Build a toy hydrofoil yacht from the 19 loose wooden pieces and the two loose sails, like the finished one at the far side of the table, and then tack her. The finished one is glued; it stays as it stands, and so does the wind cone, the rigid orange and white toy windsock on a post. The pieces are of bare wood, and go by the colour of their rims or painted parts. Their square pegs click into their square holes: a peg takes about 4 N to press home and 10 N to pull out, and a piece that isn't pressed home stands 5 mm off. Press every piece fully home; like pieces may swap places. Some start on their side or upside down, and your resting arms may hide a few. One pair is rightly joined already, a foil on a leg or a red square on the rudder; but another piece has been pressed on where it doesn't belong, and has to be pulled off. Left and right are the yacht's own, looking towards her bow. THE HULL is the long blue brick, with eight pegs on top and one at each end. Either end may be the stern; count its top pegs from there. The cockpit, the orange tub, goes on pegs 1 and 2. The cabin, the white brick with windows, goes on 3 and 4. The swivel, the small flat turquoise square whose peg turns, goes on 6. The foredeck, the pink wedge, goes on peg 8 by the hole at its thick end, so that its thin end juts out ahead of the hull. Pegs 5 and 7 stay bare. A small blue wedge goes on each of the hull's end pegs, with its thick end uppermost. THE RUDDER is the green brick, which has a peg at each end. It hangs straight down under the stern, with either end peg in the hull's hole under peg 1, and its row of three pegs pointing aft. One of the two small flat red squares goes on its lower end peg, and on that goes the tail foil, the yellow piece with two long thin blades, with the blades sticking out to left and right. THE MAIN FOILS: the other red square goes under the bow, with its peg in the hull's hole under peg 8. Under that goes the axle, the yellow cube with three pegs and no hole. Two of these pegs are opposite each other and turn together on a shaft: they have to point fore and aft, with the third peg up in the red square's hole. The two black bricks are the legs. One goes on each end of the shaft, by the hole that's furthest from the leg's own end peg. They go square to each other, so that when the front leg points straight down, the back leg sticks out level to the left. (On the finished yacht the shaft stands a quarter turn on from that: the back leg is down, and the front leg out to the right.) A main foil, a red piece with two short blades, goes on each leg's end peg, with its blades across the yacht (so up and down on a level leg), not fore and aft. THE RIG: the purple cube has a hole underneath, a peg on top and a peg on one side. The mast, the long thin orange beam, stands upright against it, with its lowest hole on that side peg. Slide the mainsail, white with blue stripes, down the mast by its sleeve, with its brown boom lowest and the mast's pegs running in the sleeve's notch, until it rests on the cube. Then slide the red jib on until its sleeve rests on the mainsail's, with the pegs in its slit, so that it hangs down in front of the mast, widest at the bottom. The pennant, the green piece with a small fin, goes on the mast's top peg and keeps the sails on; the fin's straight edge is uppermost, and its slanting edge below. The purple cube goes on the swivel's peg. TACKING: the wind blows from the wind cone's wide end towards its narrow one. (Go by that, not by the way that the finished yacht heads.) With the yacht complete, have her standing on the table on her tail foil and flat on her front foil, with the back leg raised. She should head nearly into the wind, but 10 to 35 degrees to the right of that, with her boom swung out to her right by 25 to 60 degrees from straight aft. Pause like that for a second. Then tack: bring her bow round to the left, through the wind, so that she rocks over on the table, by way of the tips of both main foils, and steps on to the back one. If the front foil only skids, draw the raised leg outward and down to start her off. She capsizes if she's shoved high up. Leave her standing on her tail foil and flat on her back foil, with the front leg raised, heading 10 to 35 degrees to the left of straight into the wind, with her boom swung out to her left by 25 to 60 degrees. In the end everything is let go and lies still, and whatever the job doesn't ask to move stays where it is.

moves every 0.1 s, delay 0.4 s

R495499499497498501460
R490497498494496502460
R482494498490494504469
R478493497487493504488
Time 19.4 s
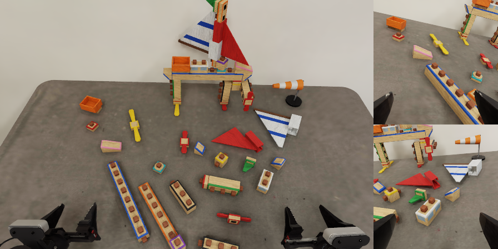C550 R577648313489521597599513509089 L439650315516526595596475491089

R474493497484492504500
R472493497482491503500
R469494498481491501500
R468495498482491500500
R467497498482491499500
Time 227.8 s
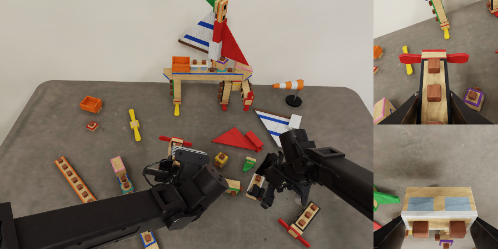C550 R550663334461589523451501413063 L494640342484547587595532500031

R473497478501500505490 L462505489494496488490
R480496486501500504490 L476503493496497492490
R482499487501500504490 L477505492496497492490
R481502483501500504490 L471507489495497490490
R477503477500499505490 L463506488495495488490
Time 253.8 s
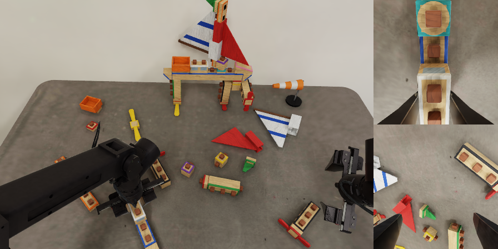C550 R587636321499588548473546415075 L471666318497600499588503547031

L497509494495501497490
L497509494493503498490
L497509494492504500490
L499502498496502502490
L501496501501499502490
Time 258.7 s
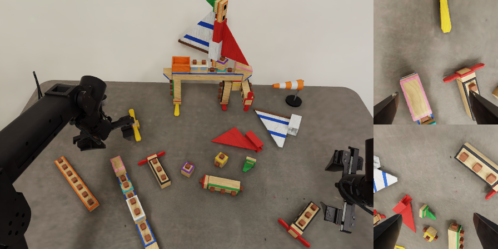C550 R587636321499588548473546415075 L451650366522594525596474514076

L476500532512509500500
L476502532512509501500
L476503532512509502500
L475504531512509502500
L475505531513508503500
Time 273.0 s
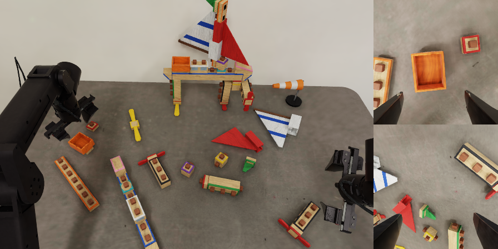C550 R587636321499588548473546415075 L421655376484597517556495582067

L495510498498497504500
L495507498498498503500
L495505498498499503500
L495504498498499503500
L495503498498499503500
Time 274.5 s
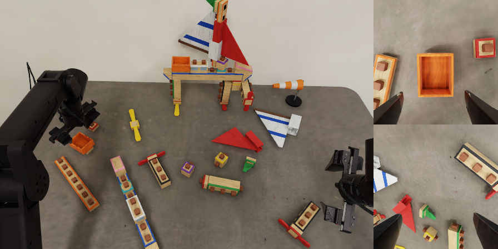C550 R587636321499588548473546415075 L420659375479597512552500585067

L497514503
L495519504
L495519505
L495516504
L497513504
L497510503
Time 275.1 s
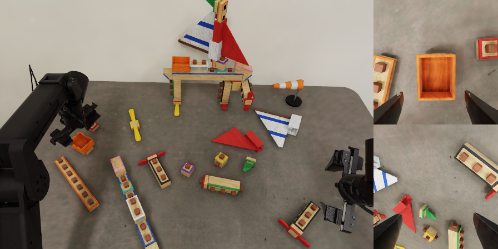C550 R587636321499588548473546415075 L419664376479597512551501586067

L497510503
L497509502
L498509502
L498509502
L498508502
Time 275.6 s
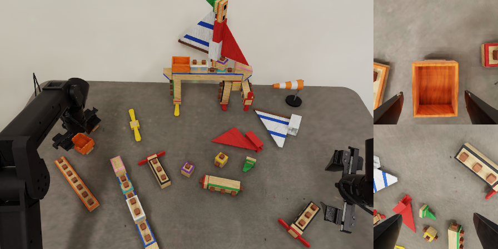C550 R587636321499588548473546415075 L418669377479597512551500586067

L498505501500501500460
L499503500501501500460
L499502500501501500460
L499502500500500500460
L499502500500500500460
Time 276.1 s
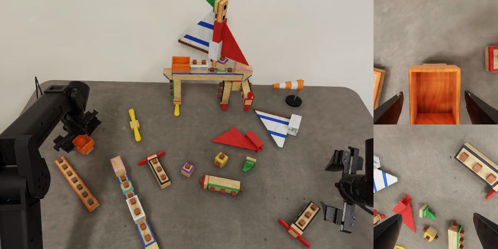C550 R587636321499588548473546415075 L417672378479597513552500586053

L499502500500500500460
hold
hold
hold
hold
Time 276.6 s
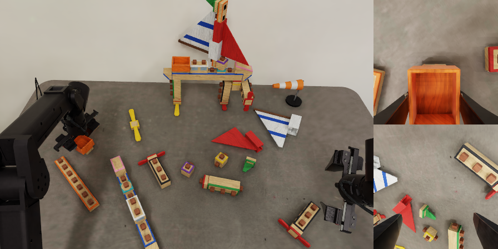C550 R587636321499588548473546415075 L417672378479597513552500586052

L500490500
L500479500
L516470495500502500490
L532468490499504500490
L541472486499506500490
L541476485500505499490
L536479484500504499490
L521485489
L522485488500502500490
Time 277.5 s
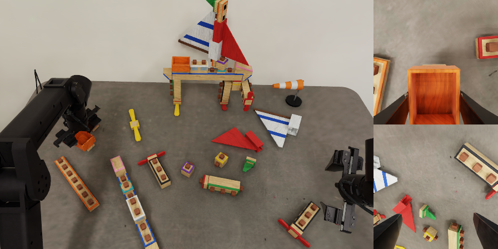C550 R587636321499588548473546415075 L425663375479597513556501583052

L526484484500503500490
L530481483500504500490
L532482481500504500490
L530483479500504500490
L528484478500504500490
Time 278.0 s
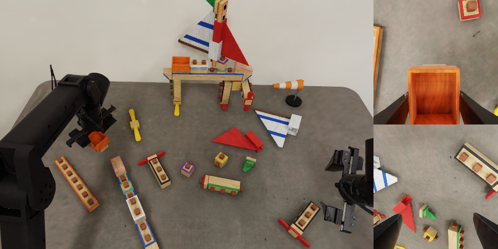C550 R587636321499588548473546415075 L439656369480597515561500579052

L528484477500504500490
L529485474500504500490
L528485472500504501490
L517488482
L516489481500503500490
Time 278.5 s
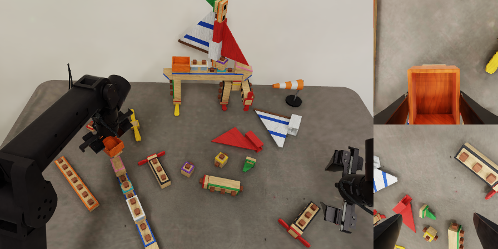C550 R587636321499588548473546415075 L453651360482597516567500574052

L519490475500504500490
L526487469501505500490
L518490479501503500490
L514492478500503500490
L514493472500504501490
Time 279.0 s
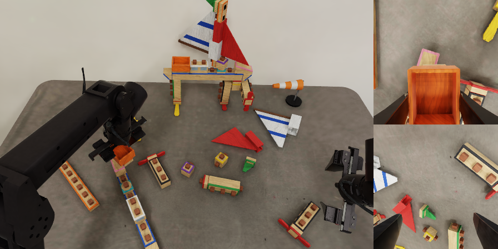C550 R587636321499588548473546415075 L461648351482597516571501570052

L522491465501506500490
L515492477501503500490
L511494477501503500490
L510496470501504500490
L516495462501506500490
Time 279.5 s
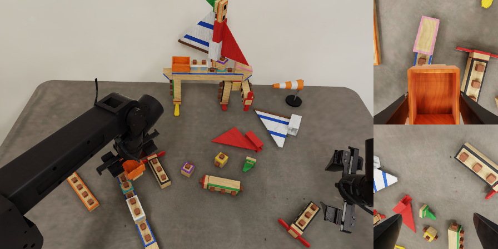C550 R587636321499588548473546415075 L470646338483597518578502563052

L511495476501503500490
L507497477501503500490
L506499470501504500490
L509498463501506500490
L507501463501506500490
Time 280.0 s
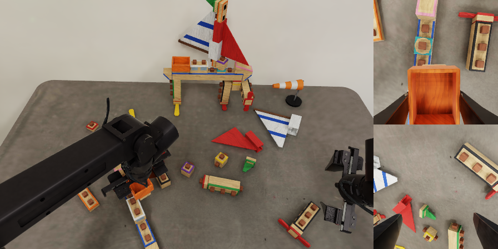C550 R587636321499588548473546415075 L476646325485597519582502557052

L504503465501505500490
L502502473502504499490
L501507482502502499490
L500511489502501499490
L500510492
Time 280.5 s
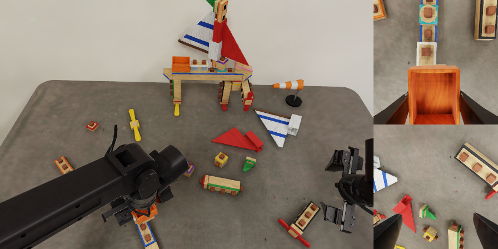C550 R587636321499588548473546415075 L478648310485597520587503549052

L500507497
L500506499
L500506500
L500504500
L500503500
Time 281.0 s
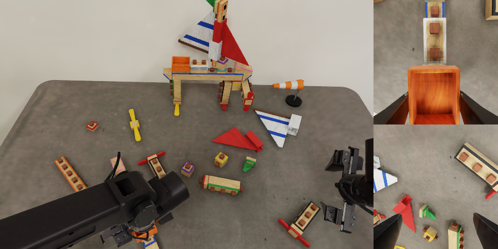C550 R587636321499588548473546415075 L478654304487597521588502547052

L500503499
L500503499
L499503499
L500501500
hold
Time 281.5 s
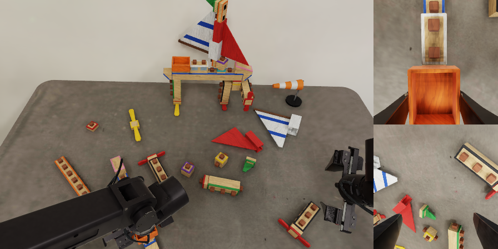C550 R587636321499588548473546415075 L479658304487597522588501547052

L500496500
L499496499
L499496499
L499496499
L499498499
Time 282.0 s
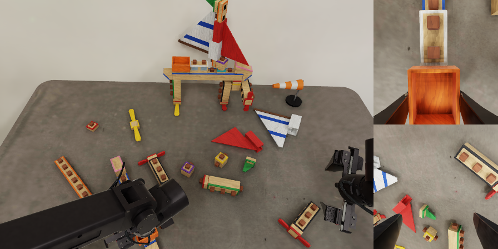C550 R587636321499588548473546415075 L479660304487597522588501547052

hold
hold
hold
L501500500
L501501501499501499490
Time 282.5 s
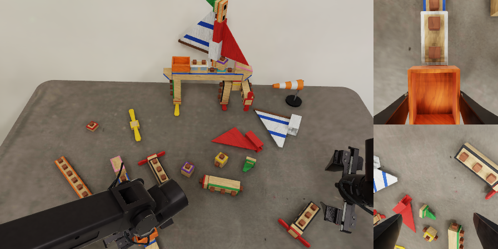C550 R587636321499588548473546415075 L479660304487597522588501547052

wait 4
L501502500
L501502500
L501502500
hold
hold
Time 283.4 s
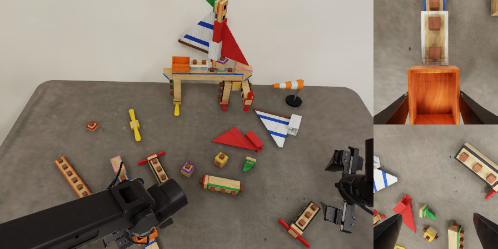C550 R587636321499588548473546415075 L478660304488597522588501547052

hold
L500502499
L500504499
L500505499
L500504499
L500504500
L500504500
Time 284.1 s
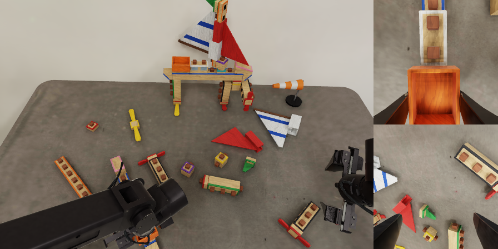C550 R587636321499588548473546415075 L479661304488597522588501547052

L499508497498500501490
L498511494496500502490
L497512492497501503490
L496512490498503504490
L497512491498503503490
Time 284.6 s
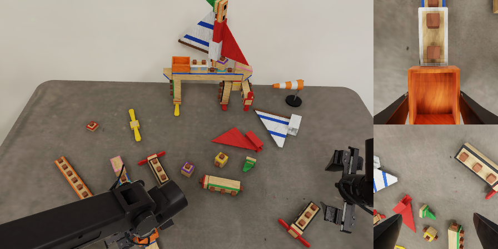C550 R587636321499588548473546415075 L479662304488597522588501547052

L496512492497502502490
L496512492495501500490
L496512492493502497490
L496511492491502498490
L496511493490502500490
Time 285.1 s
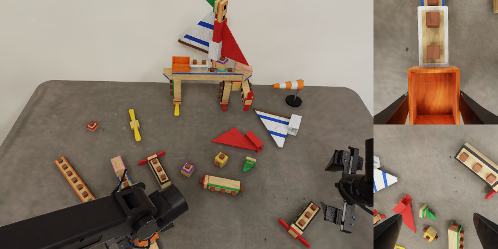C550 R587636321499588548473546415075 L479664304487596525589500546052

L497511493491500503490
L497510493492498505490
L497510493494496506490
L496510492497494506490
L496511491499495505490
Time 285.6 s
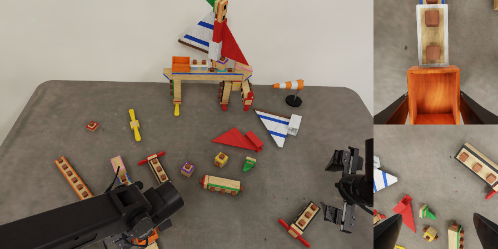C550 R587636321499588548473546415075 L479664304490598520589500545052

L496511491501496503490
L496511491500497500490
L496511491498498498490
L497511492496499497490
L497510492494501496490
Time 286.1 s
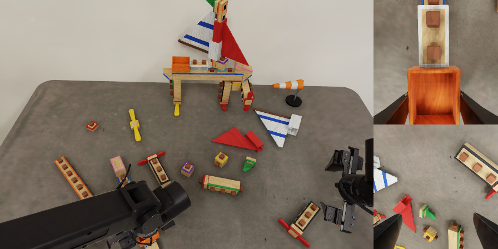C550 R587636321499588548473546415075 L479664304485596522588503547052

L497510492491503498490
L497510493489504500490
L499503498495502501490
L502496502502499502490
L501495501502499502490
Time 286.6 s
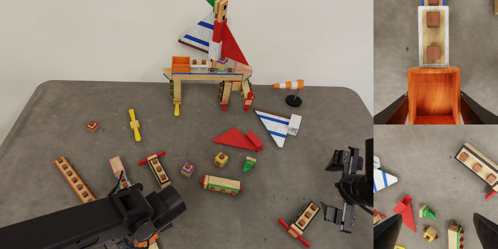C550 R587636321499588548473546415075 L478664304490597523588498547052

L500494501
L500495501
L500496502
L500497502
L500497502
